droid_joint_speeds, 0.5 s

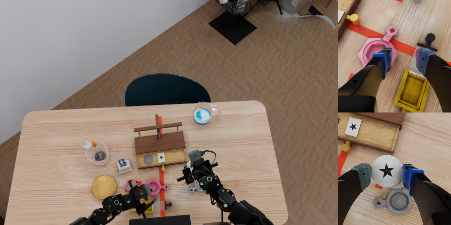R joints 17 47 -44 98 44 -18 -30, 302 -124 120, 56 20 -80, 33 -94 -1, 41. L joints -15 -43 61 83 -21 -20 -3, 204 43 73, 31 -72 -62, -92 -39 0, 33. Camera -29 -26 1299, 44 -2 -90, -6 -100 -1

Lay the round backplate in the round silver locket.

[-0.34, 0.16, 0.02, -0.14, 0.03, 0.15, 0.46, 0.62, 0.00, 0.00, 0.00, 0.00, 0.00, 0.00, 0.00, 0.64]
